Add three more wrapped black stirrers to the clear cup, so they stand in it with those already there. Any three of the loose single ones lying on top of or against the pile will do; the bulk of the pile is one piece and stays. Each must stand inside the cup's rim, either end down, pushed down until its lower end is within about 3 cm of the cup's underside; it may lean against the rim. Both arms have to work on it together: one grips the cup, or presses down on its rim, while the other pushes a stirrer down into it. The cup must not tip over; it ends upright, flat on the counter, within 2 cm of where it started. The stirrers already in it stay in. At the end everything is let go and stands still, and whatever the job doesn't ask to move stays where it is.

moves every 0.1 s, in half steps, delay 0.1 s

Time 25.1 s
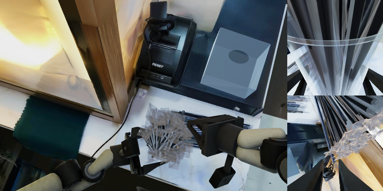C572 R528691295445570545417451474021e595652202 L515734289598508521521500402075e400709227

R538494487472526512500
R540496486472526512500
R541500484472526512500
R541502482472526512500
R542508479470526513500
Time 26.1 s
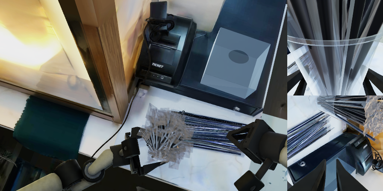C572 R550694287446577532434437540015e601654191 L515734289598508521521500402075e400709227

R554522484473526514500
R554528486473526514500
R557532488471528515500
R557534488470526513500
R558536491471528515500
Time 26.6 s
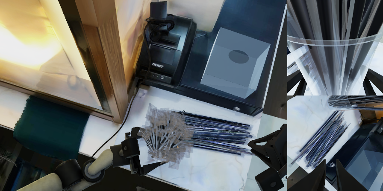C572 R563701284443578525453444569015e603660186 L515734289598508521521500402075e400709227

R556538492471528515500e508530491
R552544493471526515500
R551548496471526515500
R546558495468528513500
R543560496467526514500
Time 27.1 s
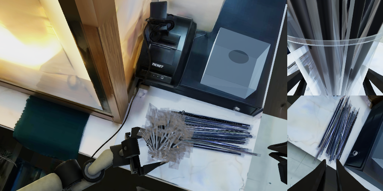C572 R577711283439576521478459588015e605664185 L515734289598508521521500402075e400709227

R535560498467526514500
R533566499466526512500
R515544496479514508500
R510540497481514508500e500510513
R506542500479516508500
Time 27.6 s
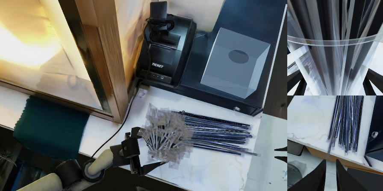C572 R584723283435574517500478598015e604664190 L515734289598508521521500402075e400709227

R507544502479516508500
R502528499487508506500
R500522500488506503500
R497520503488508503500
R497520503491508505500
